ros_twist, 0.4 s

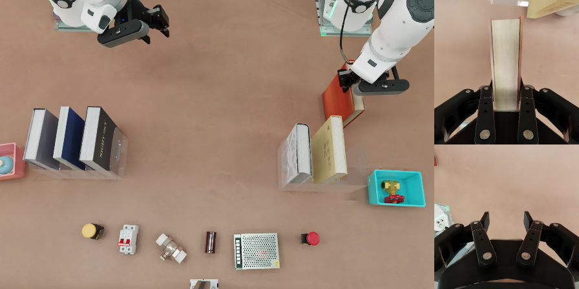R 314 -139 303, -11 38 -92, 7 -92 -39, 59. L 413 422 211, -2 0 -100, 5 -100 0, 33. Camera 868 37 1045, -31 -1 -95, -2 100 0

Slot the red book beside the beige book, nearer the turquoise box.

right_twist: {linear: {x: 0.000, y: 0.000, z: 0.000}, angular: {x: 0.00, y: 0.00, z: 0.00}}
right_gripper: {position: 0.060}
left_twist: {linear: {x: 0.013, y: 0.024, z: 0.000}, angular: {x: 0.01, y: -0.01, z: -0.07}}
left_gripper: {position: 0.001}
